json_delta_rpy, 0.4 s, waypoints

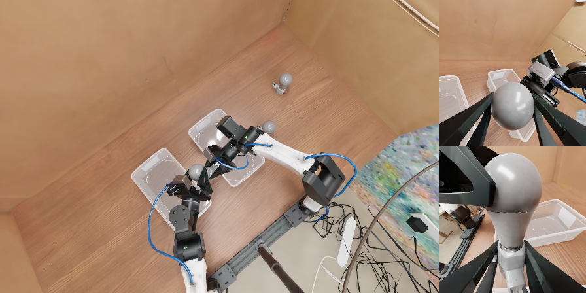R 340 -5 199, -8 94 -33, 97 0 -24, 39. L 358 28 265, 67 -69 -27, -54 -71 45, 58. Camera 228 24 1026, 20 -14 -97, -61 -79 -1

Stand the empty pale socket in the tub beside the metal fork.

{"right": {"position": {"x": -0.4, "y": -3.6, "z": -9.2}, "rotation": {"roll": -3.9, "pitch": -0.8, "yaw": -7.7}, "grip": 0.00}, "left": {"position": {"x": 5.4, "y": 3.3, "z": 11.6}, "rotation": {"roll": 4.5, "pitch": 7.6, "yaw": 20.6}, "grip": 0.18}}
